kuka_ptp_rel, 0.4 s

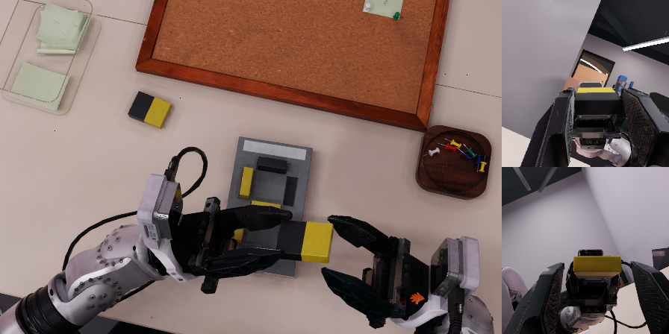R joints -10 -40 -6 -14 82 26 63, 230 -96 247, 20 83 51, 92 2 -40, 51. L joints -19 24 -30 -22 -67 4 -32, 230 -41 248, 25 -81 53, -92 -2 40, 35. Camera 143 -37 844, 23 5 -97, 23 -97 0

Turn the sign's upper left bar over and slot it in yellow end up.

R: PTP_REL {A1 -0.31, A2 0.48, A3 0.43, A4 -0.59, A5 -0.14, A6 -0.13, A7 -0.96}
R: GRIP(25.5)
L: GRIP(24.3)
